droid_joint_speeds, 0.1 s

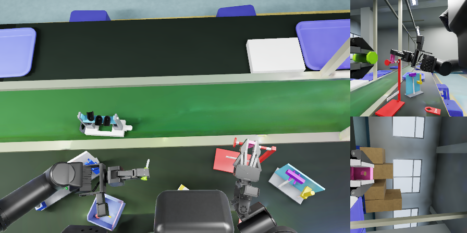R joints 37 -23 17 -133 3 -14 -40, 350 -221 343, 94 -20 27, -20 -98 -1, 22. L joints -39 87 -75 -120 -50 -36 40, 255 145 307, 12 -99 0, 0 0 -100, 15. Camera 76 23 1252, 38 2 -92, 1 -100 -2

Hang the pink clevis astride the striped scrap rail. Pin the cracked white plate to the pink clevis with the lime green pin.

[-0.01, 0.00, 0.00, 0.02, 0.01, -0.02, 0.00, 1.00, 0.00, 0.00, 0.00, 0.00, 0.00, 0.00, 0.00, 1.00]
